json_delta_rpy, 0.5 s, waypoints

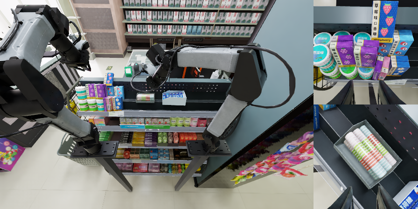R 270 7 179, 36 38 -85, 75 -66 2, 26. L 276 323 288, 47 1 -88, 0 -100 -1, 26. Camera -246 -11 559, 71 -2 -71, -2 -100 1

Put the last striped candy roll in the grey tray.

{"right": {"position": {"x": -19.0, "y": -59.8, "z": 64.8}, "rotation": {"roll": 0.0, "pitch": 1.3, "yaw": -48.6}, "grip": 0.26}, "left": {"position": {"x": -0.1, "y": -0.1, "z": -0.2}, "rotation": {"roll": 0.0, "pitch": 0.0, "yaw": -0.1}, "grip": 0.26}}
